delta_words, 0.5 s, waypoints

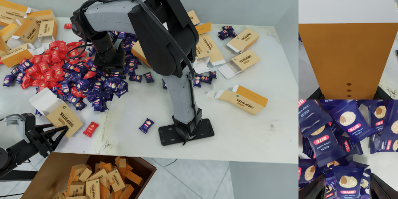R -129 525 374, 9 100 0, 99 -9 -7, 50. L -294 525 149, 59 37 71, 79 -43 -43, 40. Camera 599, 0 90 43, 100 0 0

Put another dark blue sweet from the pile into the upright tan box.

R right 1 down 2 away 1 tipaway 0 open 1 L right 0 tipaway 0 close 2
